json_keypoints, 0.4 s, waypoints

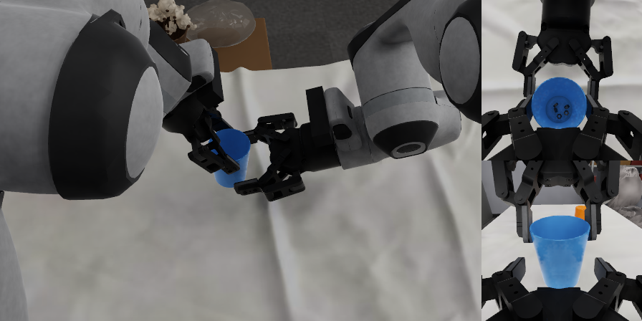R 542 9 89, 3 95 -30, 100 -4 0, 85. L 542 25 130, 2 -55 -84, -100 -4 0, 60. Camera -119 57 946, 61 -5 -79, -8 -100 0
{"right": {"points": [538.0, -105.3, 125.2, 489.6, 10.8, 89.0, 594.3, 7.1, 88.5]}, "left": {"points": [540.3, 90.6, 230.3, 502.4, 23.6, 129.9, 582.4, 26.5, 129.7]}}

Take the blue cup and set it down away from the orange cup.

{"right": {"points": [538.6, -95.9, 121.8, 510.8, 19.7, 85.5, 575.7, 17.0, 85.2]}, "left": {"points": [540.3, 90.5, 230.4, 522.4, 24.3, 129.9, 562.3, 25.7, 129.8]}}
